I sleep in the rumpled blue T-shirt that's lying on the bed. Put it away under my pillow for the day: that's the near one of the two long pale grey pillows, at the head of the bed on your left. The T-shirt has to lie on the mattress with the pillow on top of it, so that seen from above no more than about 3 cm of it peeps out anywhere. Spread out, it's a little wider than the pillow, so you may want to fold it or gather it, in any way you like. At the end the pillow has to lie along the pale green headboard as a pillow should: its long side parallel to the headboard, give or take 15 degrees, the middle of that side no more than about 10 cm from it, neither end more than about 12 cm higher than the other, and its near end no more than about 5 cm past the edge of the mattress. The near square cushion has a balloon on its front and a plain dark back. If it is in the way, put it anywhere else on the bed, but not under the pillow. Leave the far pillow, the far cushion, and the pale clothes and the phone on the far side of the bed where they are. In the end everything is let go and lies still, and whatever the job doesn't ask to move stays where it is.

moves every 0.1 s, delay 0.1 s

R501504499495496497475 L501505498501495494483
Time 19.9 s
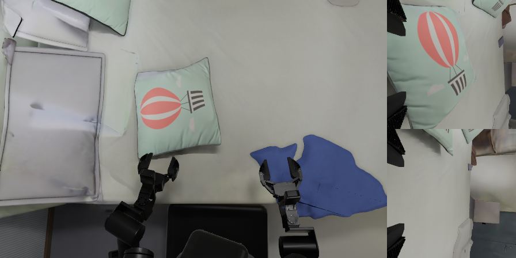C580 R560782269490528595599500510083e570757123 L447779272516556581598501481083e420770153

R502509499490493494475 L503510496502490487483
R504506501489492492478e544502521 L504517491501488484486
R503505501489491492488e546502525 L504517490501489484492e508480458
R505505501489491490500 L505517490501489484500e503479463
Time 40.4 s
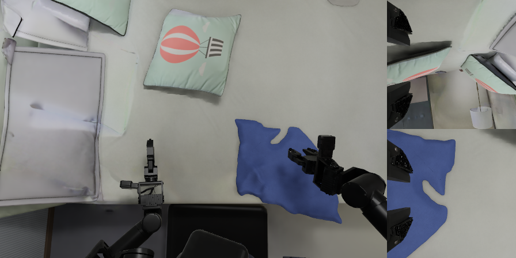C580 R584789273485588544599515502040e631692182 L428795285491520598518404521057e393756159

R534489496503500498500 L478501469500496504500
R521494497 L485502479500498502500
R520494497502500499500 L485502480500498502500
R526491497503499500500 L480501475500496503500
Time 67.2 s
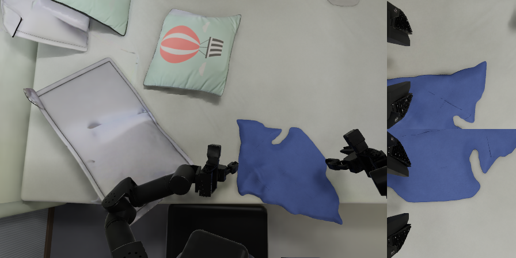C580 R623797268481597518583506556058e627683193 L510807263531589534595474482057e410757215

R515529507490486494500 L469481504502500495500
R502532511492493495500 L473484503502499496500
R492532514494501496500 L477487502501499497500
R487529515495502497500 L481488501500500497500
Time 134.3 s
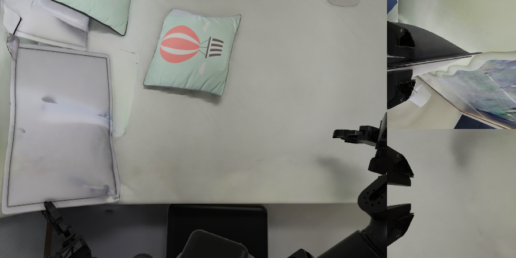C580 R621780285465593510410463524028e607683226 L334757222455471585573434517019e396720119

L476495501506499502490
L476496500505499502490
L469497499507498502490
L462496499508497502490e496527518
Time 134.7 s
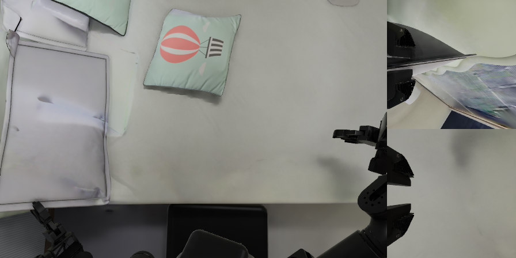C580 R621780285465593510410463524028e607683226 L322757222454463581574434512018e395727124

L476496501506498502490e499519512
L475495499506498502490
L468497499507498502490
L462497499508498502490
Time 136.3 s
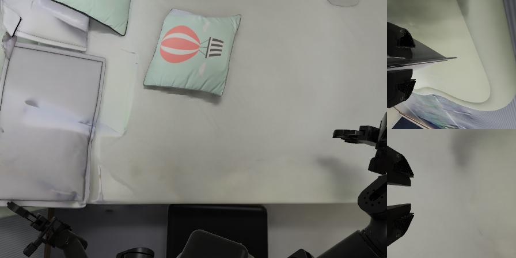C580 R621780285465593510410463524028e607683226 L285775219436451559561421501017e389753160

L499517502503499495490
L499516501503498494490
L499517501502498494490
L499518500501499494490
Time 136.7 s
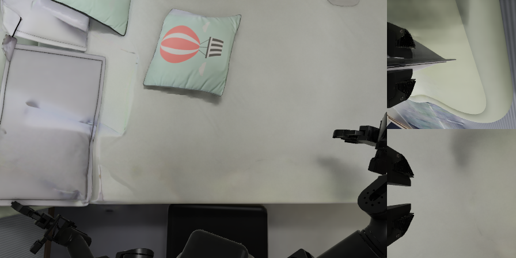C580 R621780285465593510410463524028e607683226 L284781219431453555556417500017e391755165

L500518500501500495490
L501518501500500495490
L501516502500500495490
L501516502500500495490
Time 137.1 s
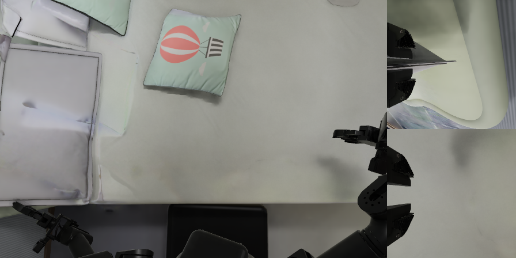C580 R621780285465593510410463524028e607683226 L283785219428455553552415499016e391756168

L502517502500500495490
L502517503499501495490
L503515503499501496490
L503511504499501497490
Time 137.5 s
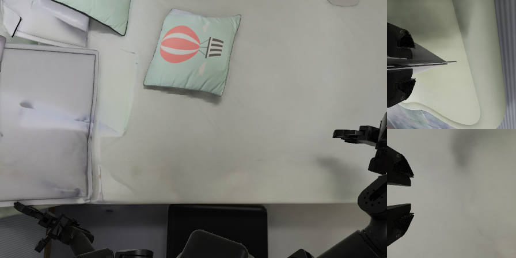C580 R621780285465593510410463524028e607683226 L283788218426457551550413499016e391757170

L503509504
L503509504499501497490
L503509503499501497490
L503509502e503503502
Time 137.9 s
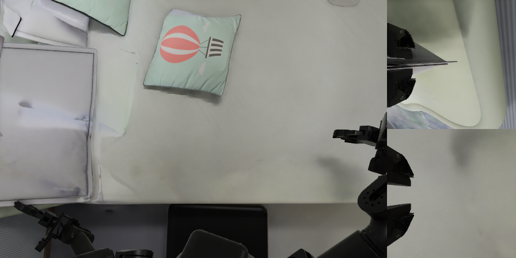C580 R621780285465593510410463524028e607683226 L283788219426457551549413499016e391757170

L503509502e502503504
L502509501
L502509501e500500505
L502508501
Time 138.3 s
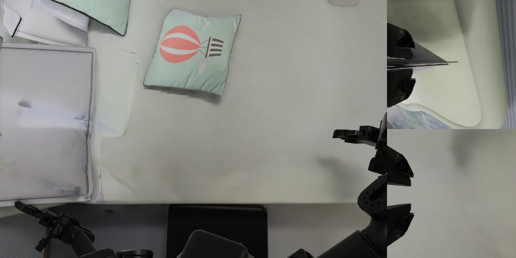C580 R621780285465593510410463524028e607683226 L283788219426457551549413499016e392757170

L502508502
L502507502e500500505
L502507501
L502508501e500500505
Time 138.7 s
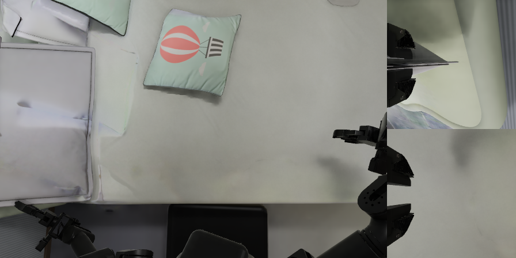C580 R621780285465593510410463524028e607683226 L283788219426458552549413499016e392757170

L502508501e500500505
L502507501
L501507501e500500505
L501508500e500500505
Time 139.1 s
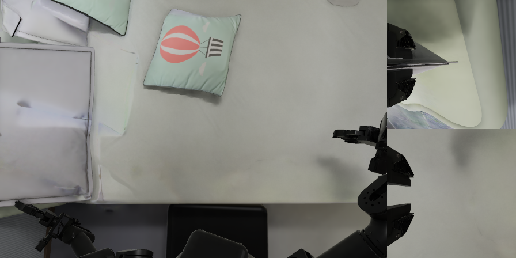C580 R621780285465593510410463524028e607683226 L283788219426458552549413499015e392757170

L502508500
L502507501
L502507501e500500504
L501506500e499500504
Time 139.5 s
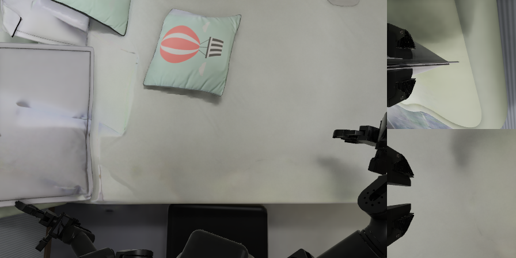C580 R621780285465593510410463524028e607683226 L283789219426458552548413498015e392757170

L501506500e499500504
L501506500e499500504
L501506501
L501505501
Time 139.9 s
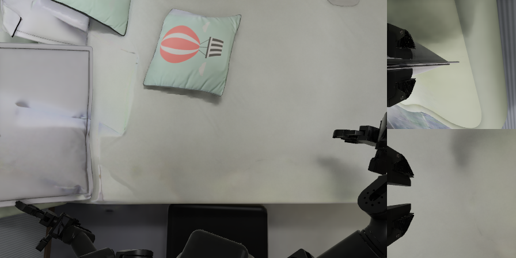C580 R621780285465593510410463524028e607683226 L283789219425458552548412499015e392757170

L501504501
L501504501
L501504500
L501504500
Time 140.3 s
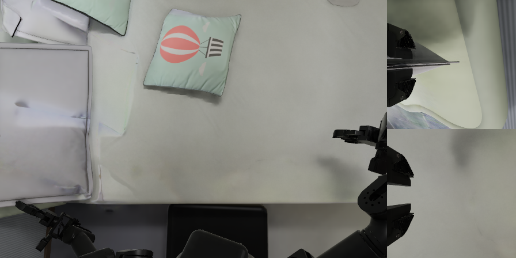C580 R621780285465593510410463524028e607683226 L284789219425458552548412499015e392757170

L501504500e500500505
L501504500e500500505
L501504500e499500505
L501504500e499500505
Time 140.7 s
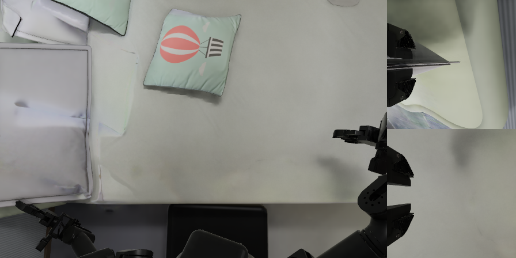C580 R621780285465593510410463524028e607683226 L284789219426458552548412499015e392757170

L501504500e499500505
L500504500e499500505
L501502497e500500498
L501500494
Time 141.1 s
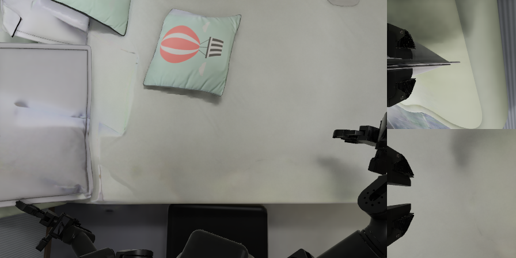C580 R621780285465593510410463524028e607683226 L284789219425459552548412499015e392757169

L501500491e501500490
L500500490
L500500490
L500499490
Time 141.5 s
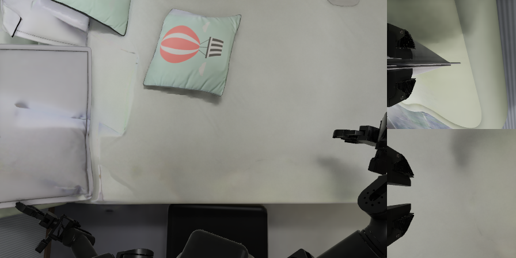C580 R621780285465593510410463524028e607683226 L284789218426459553547412498015e393757165

L499499491
L499500493
L498500495
L498501495
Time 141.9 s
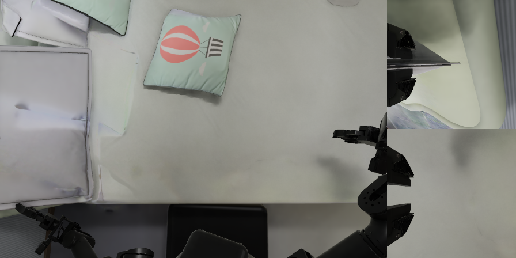C580 R621780285465593510410463524028e607683226 L285788216426459553547412499015e393757162

L498501495
L498500496
L499500497
L499500498
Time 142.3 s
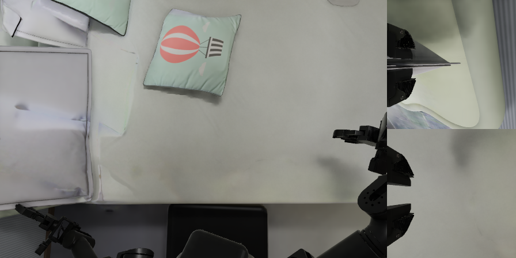C580 R621780285465593510410463524028e607683226 L284788216426459553547412499015e393757162

L499501498
hold
hold
hold
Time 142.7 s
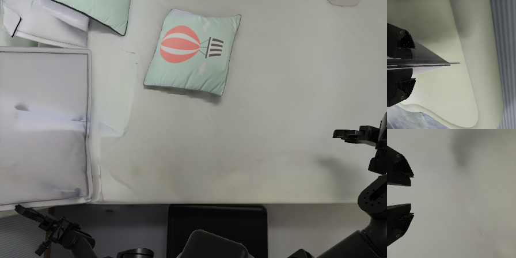C580 R621780285465593510410463524028e607683226 L284788215425459552547412499015e393757162

hold
hold
L501500501500501501540
L501500501500501500540
